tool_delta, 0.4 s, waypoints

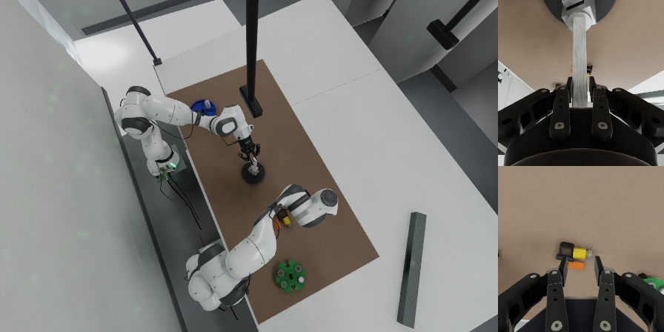R 303 1200 152, 0 100 1, 55 1 -83, 40. L 29 1245 427, 35 69 -63, 87 0 49, 27. Camera 1453, 0 95 31, 100 0 0

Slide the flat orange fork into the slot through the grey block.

R500500500500500500499 L500505500500500499499
